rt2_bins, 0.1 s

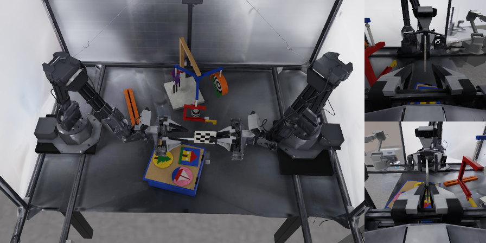R -116 -90 209, 2 100 -1, 100 -2 1, 4. L -109 10 207, 1 -100 -2, -100 -1 0, 37. Camera -742 4 1206, 57 1 -82, 3 -100 0

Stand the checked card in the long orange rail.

0 128 128 128 128 128 128 255 128 128 128 128 128 128 94
